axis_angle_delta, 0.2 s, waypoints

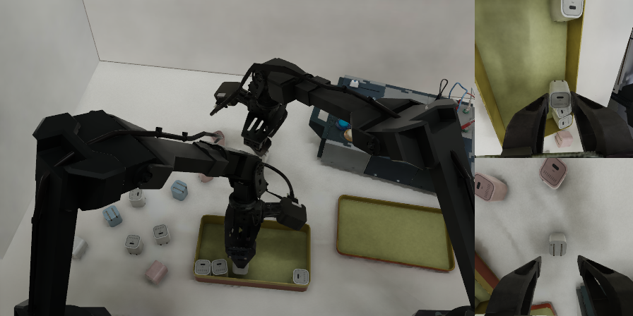R 449 -17 66, 0 0 -100, 89 -45 0, 52. L 190 41 54, -39 3 -92, -92 9 39, 29. Camera -110 44 820, 57 0 -82, 0 -100 0

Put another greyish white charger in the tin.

right position: 0.1 0.0 0.0; rotation: -0.61 -0.69 0.39 0.3; gripper: 5.2
left position: -0.3 1.8 -1.1; rotation: 0.46 0.86 -0.24 0.5; gripper: 1.5
